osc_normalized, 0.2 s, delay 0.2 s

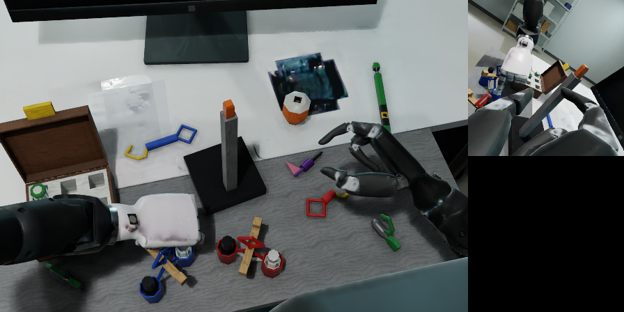R 405 -109 263, 15 99 -8, 81 -8 58, 30, tips 3 87 173, 5 141 186, -7 91 119, -27 92 121, -46 95 119. L 390 108 70, 1 -5 -100, -11 -99 5, 16, tips 14 106 163, 16 148 169, 22 103 108, 41 105 108, 58 110 104. Camera 107 80 868, 47 -10 -88, -20 -98 0

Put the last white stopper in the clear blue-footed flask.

[0.000, 0.000, 0.000, 0.000, 0.000, 0.000, 0.28, 0.000, 0.000, 0.000, 0.000, 0.000, 0.000, 0.000, 0.000, 0.000, 0.000, 0.000, 0.000, 0.000, 0.000, 0.000, 0.000, 0.000, 0.000, -0.004, -0.002, -0.005, 0.89, 0.000, 0.000, 0.000, 0.000, 0.000, 0.000, 0.000, 0.000, 0.000, 0.000, 0.000, 0.000, 0.000, 0.000, 0.000]
